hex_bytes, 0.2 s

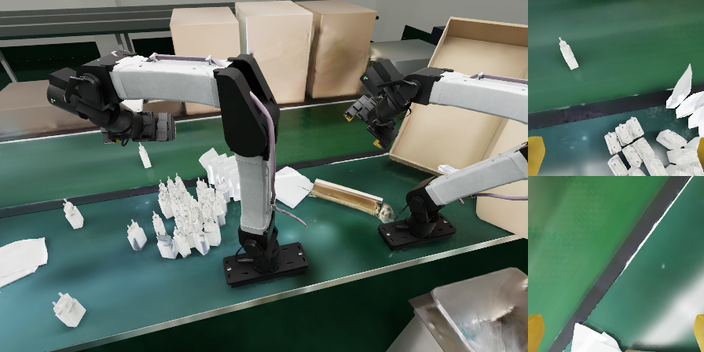R 296 419 708, -6 78 63, 71 47 -52, 93. L -284 350 575, -4 68 73, 100 -1 7, 94. Camera 613, 0 65 76, 100 0 0

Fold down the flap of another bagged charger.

72E71580784176565700C800800800800800800000
